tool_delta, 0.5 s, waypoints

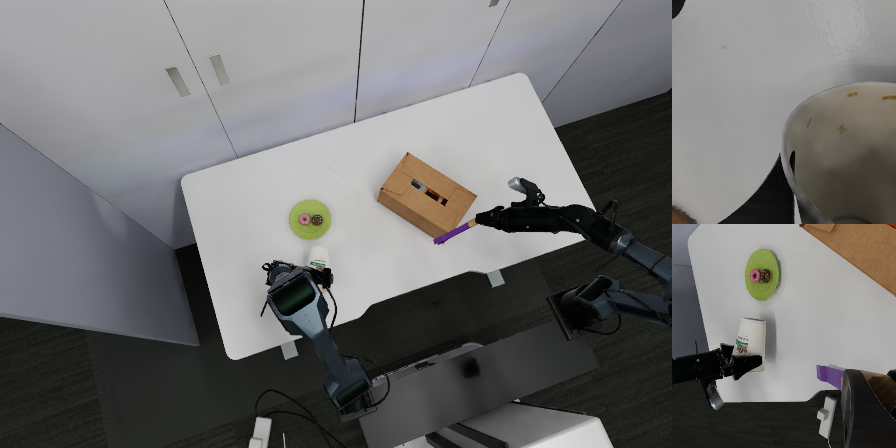R 353 1130 341, -68 70 21, 72 69 5, 16. L -52 1388 240, 38 92 11, -93 37 5, 78. Camera 1455, 0 96 28, 100 0 0

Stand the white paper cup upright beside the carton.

R500500500500500500484 L502496497501500500499
